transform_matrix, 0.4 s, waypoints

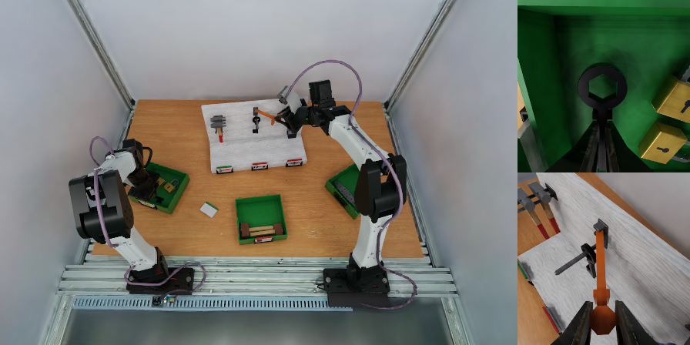R 490 -67 218, 45 69 -57, 83 -55 0, 18. L 279 378 39, 1 0 -100, 95 -32 1, 6. Camera -156 5 951, 50 0 -86, 0 -100 1
right matrix: 0.315 0.834 0.453 0.490 0.470 -0.552 0.689 -0.067 0.824 -0.004 -0.566 0.218; gripper: 0.018
left matrix: 0.320 0.947 0.012 0.279 0.947 -0.320 0.000 0.378 0.004 0.011 -1.000 0.039; gripper: 0.006

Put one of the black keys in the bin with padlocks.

right matrix: 0.314 0.833 0.455 0.490 0.470 -0.553 0.688 -0.067 0.825 -0.002 -0.565 0.218
left matrix: 0.328 0.945 -0.001 0.274 0.945 -0.328 -0.002 0.375 -0.003 0.000 -1.000 0.022; gripper: 0.000
